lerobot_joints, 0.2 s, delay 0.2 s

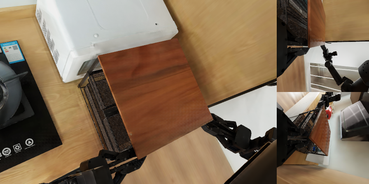R joints 65 -23 -35 -100 -41 -34 63, 159 -402 225, 78 56 -26, 59 -81 0, 11. L joints 28 21 -29 -125 -7 0 -56, 136 -132 227, -3 -99 -14, -100 3 0, 7. Camera 197 153 817, 16 -51 -85, -36 -83 43
{"right_j1.pos": 65.4, "right_j2.pos": -23.2, "right_j3.pos": -35.3, "right_j4.pos": -99.8, "right_j5.pos": -41.2, "right_j6.pos": -34.2, "right_j7.pos": 63.1, "right_grip.pos": 11, "left_j1.pos": 28.3, "left_j2.pos": 21.0, "left_j3.pos": -29.2, "left_j4.pos": -124.5, "left_j5.pos": -7.4, "left_j6.pos": -0.2, "left_j7.pos": -55.7, "left_grip.pos": 7}

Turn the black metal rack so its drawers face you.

{"right_j1.pos": 65.5, "right_j2.pos": -23.1, "right_j3.pos": -35.5, "right_j4.pos": -99.9, "right_j5.pos": -41.5, "right_j6.pos": -34.3, "right_j7.pos": 63.4, "right_grip.pos": 0, "left_j1.pos": 28.5, "left_j2.pos": 21.1, "left_j3.pos": -29.2, "left_j4.pos": -124.6, "left_j5.pos": -7.0, "left_j6.pos": -0.7, "left_j7.pos": -55.7, "left_grip.pos": 0}
